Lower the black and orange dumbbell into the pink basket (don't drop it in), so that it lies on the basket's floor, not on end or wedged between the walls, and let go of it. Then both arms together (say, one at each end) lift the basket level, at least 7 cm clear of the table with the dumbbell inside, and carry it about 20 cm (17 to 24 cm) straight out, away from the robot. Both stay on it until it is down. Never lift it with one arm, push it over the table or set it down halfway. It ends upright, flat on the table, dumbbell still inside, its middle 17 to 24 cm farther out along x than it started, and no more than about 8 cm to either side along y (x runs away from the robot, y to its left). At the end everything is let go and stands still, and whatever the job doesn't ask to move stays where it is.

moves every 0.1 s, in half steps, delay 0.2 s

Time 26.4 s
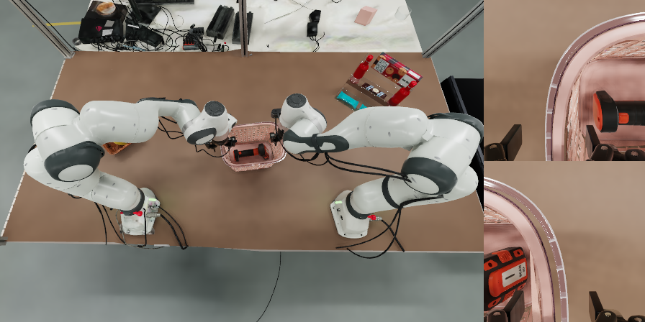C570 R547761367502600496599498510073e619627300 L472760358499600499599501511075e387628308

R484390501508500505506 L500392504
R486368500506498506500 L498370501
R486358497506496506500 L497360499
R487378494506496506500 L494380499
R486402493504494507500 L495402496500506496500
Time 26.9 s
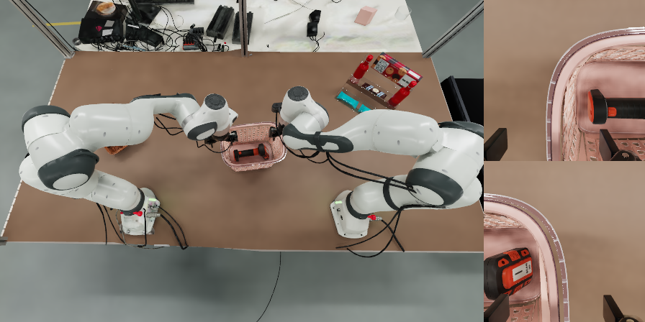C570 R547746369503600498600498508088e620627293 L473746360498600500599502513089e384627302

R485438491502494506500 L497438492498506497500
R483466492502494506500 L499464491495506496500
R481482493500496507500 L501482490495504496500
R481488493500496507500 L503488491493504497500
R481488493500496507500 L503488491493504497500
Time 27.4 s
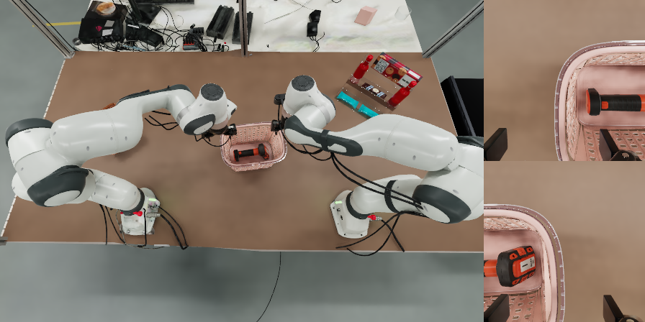C570 R548735369503600500600497509088e623627285 L472735360498600503599502512089e382626294

R481488493500496507500 L503488491495504496500
R480488491500496507500 L505488492495504496500
R478488492500496507500 L505488492495504496500
R482488495502496506500 L505488492495504496500
R484488498502496506500 L505488492495504496500
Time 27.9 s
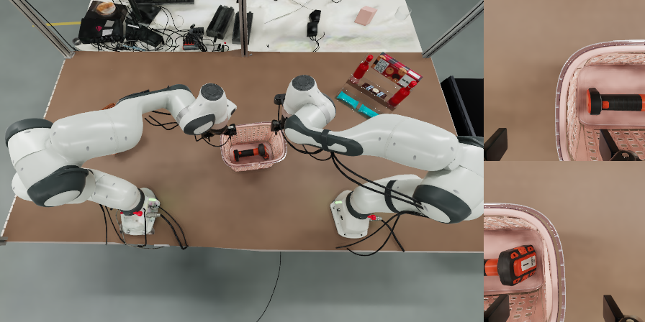C570 R547735368502600499600498509088e623627285 L472735360498600502599502512089e382626294

R484490498502496506500 L505488492495504496500
R484490498502496506500 L503488493495504496500
R484490498 L503488493496504498500
R486490497 L501492494
R487490499 L501494494
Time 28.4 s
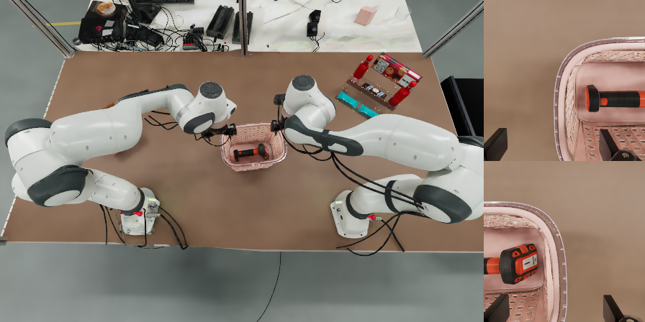C570 R547735368502600499600498509088e623627285 L472735360499600500599501511089e381626294

R487490499 L500496496
R487490499 L501496497
R486490497 L501496497
R486490497 L501496497
R487490499 L501496497
R491492501 L501496497
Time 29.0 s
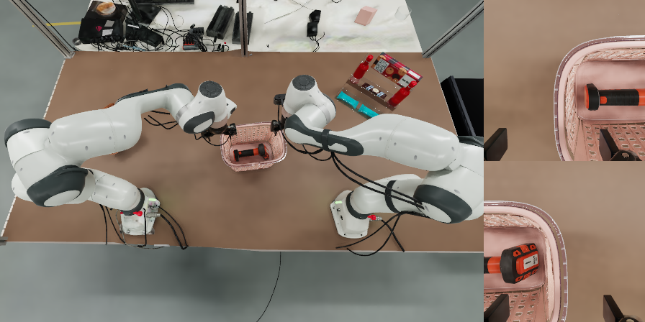C570 R546735367501600499599499510088e623627285 L473734360499600500599501511089e381626294

R493496504 L501496497
R496500505
R496500505
R496502505
R496502505
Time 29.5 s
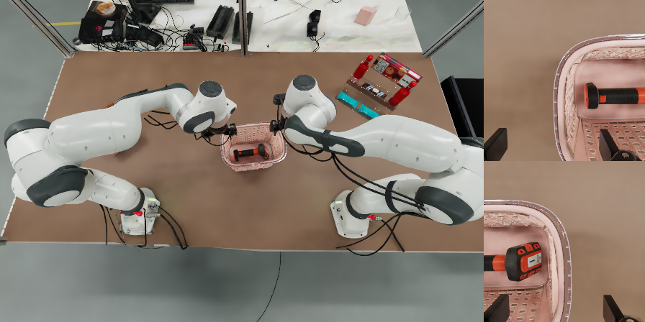C570 R546734367500600499599500511088e624627284 L473734359500600500599500510089e381626294

R496502505
R496502505
R496502505
R497502502
hold
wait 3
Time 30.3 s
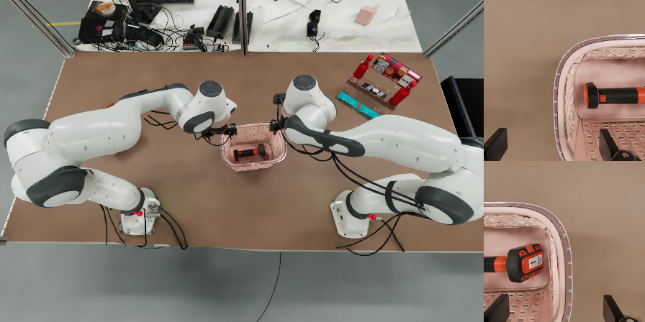C570 R545733368500600500599500511088e624627284 L473734359500600500599500510089e381626293

hold
hold
hold
hold
hold
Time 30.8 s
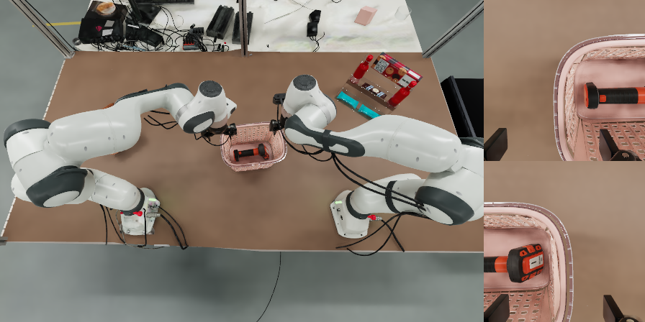C570 R545733368499600500599501511088e624627284 L473734359500600500599500510089e381626293

done
